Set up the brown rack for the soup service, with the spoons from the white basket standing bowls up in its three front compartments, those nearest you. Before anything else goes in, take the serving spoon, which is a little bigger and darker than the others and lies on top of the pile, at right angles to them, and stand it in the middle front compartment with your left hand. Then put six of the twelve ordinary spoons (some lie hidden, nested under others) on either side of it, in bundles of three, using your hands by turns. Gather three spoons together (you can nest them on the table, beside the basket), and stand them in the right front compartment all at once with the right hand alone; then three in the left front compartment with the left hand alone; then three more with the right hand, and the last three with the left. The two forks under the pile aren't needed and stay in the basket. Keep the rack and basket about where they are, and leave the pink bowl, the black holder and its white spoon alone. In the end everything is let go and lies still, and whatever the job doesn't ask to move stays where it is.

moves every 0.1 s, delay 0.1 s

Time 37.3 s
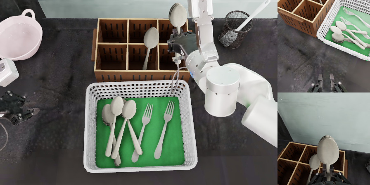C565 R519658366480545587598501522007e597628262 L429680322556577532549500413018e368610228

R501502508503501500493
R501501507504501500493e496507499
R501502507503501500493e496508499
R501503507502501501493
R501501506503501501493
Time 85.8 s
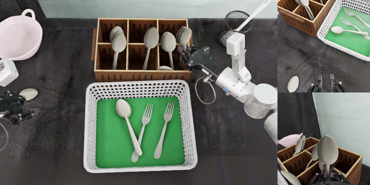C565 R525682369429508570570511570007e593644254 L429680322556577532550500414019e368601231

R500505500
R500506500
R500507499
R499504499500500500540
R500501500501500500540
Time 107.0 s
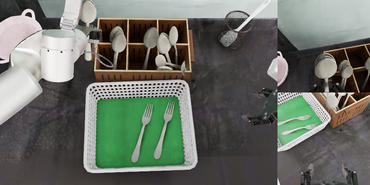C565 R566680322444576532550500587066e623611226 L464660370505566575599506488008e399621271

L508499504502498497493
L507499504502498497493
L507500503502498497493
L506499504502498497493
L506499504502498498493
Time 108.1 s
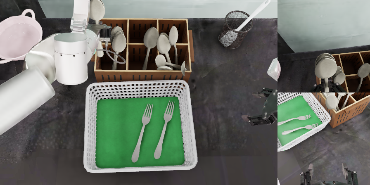C565 R566680322444576532550500587066e623611226 L470660372507562578600500491008e402624272

L508520487503511503493
L507521489504511503493
L504529491501506502493
L501535494
L501535497
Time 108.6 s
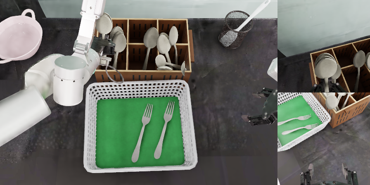C565 R566680322444576532550500587066e623611226 L473672367516558580597505477008e399627269

L501530498
L501524499
L501515499
L501512499
L501511500
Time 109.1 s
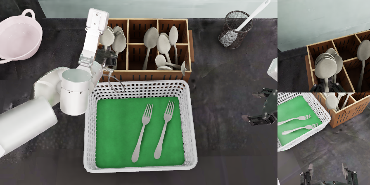C565 R566680322444576532550500587066e623611226 L473682367516558580597505477008e400631268

L501512499
L501510499
L500509499
L500506499
L501506500
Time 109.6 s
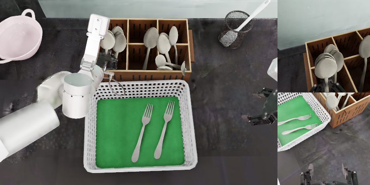C565 R566680322444576532550500587066e623611226 L473686367516559579597505477008e401633267

L501507500
L501507499e502507497
L501504499500500500517e501506497
L501502500500500500517
L500500500500500500513
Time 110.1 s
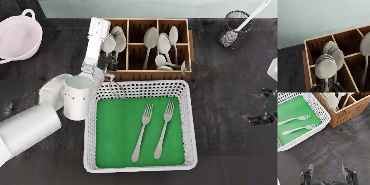C565 R566680322444576532550500587066e623611226 L474688367516558580597505477020e402634267

hold
hold
hold
hold
hold
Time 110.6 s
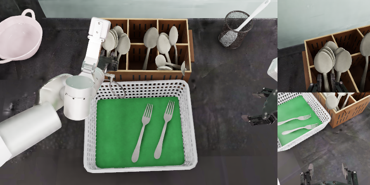C565 R566680322444576532550500587066e623611226 L474688367516558580597505477023e400634266

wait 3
L499490492
L497480483
L494477480
L492477480
L484485478497507502511
L477492476494513504511
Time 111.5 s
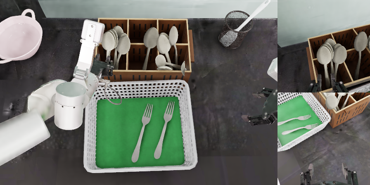C565 R566680322444576532550500587066e623611226 L471680357518560578597505474024e394631262

L476495486496508504507
L478497485496508504511
L477500479494512503510
L474499484495510503507
L473499483496510503512
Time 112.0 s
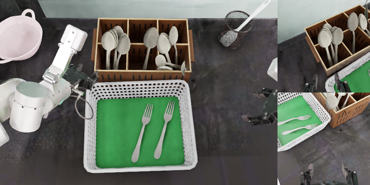C565 R566680322444576532550500587066e623611226 L459679347529569566588507453042e380621252

L473500479496513503511
L473501483496510503507
L473501483496510502511
L473500479496513501510
L472501483497510502507
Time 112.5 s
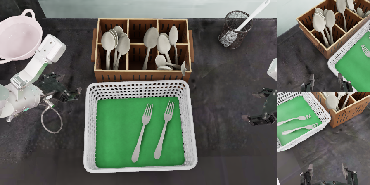C565 R566680322444576532550500587066e623611226 L447679336542575551574505433061e373613241

L472501484498510501508
L474501482498512500507
L473501484498509500500
L484500492499504500500
L487501494499504500500
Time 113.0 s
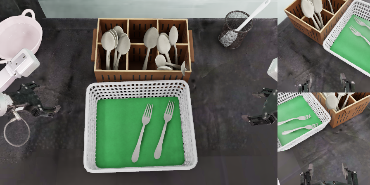C565 R566680322444576532550500587066e623611226 L437679328550576541562502421069e369609233

L489501492499506500500
L486501493499505500500
L489501494500504500500
L490501496500503500500
L492501495499503500500
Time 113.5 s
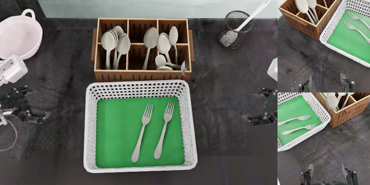C565 R566680322444576532550500587066e623611226 L432680324554577535554501416069e368608230

L492500496499502500500
L493500497500502500500
L493501497500503500500
L495501497
L496500500
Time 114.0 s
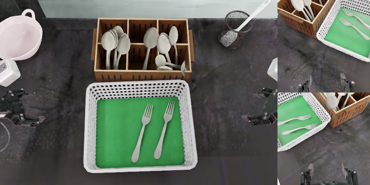C565 R566680322444576532550500587066e623611226 L429680322556577532550500413069e368607229

hold
hold
hold
hold
hold
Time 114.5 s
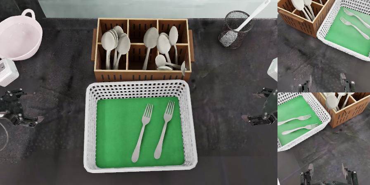C565 R566680322444576532550500587066e623611226 L429680322556577532550500413069e368607229

hold
hold
hold
hold
hold
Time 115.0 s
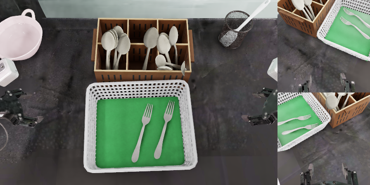C565 R566680322444576532550500587066e623611226 L428680322556577532550500413069e368607229

hold
hold
hold
hold
hold
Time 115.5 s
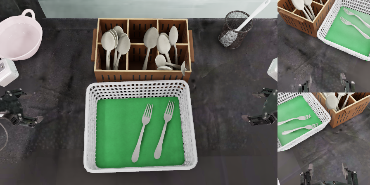C565 R566680322444576532550500587066e623611226 L428680322556577532550500413069e368607229

done
